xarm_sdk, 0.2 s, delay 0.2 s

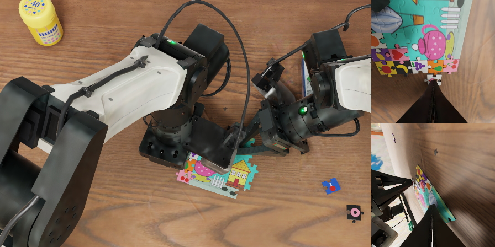R 330 -21 12, -20 80 -57, 11 -56 -82, 0. L 312 83 16, -8 7 -99, -96 28 9, 0. Camera 5 1 850, 39 7 -92, 6 -100 -5
right.set_servo_cartesian([329.6, -21.0, 11.8, -124.6, 1.4, 12.8])
right.set_gripper_position(0)
left.set_servo_cartesian([312.4, 83.3, 16.1, 174.7, 2.5, -106.3])
left.set_gripper_position(0)

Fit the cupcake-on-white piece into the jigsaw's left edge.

right.set_servo_cartesian([321.7, -33.8, -13.9, -130.3, 4.1, 12.1])
left.set_servo_cartesian([304.5, 74.7, 23.6, 173.7, -1.0, -105.9])
